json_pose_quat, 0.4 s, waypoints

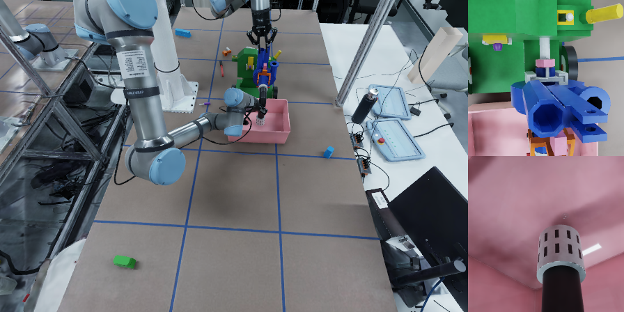R 513 -213 134, 46 54 -70, -76 65 1, 37. L 497 -89 382, 16 -13 -98, 99 -4 16, 28. Camera 420 -1132 1012, -3 57 -82, 100 5 0
{"right": {"position": [0.513, -0.213, 0.134], "rotation": [0.349, -0.382, 0.840, 0.166], "gripper": 0.037}, "left": {"position": [0.497, -0.089, 0.382], "rotation": [0.101, 0.720, 0.687, 0.013], "gripper": 0.028}}

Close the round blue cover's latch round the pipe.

{"right": {"gripper": 0.000}, "left": {"position": [0.512, -0.099, 0.327], "rotation": [-0.033, 0.714, 0.698, 0.053], "gripper": 0.029}}
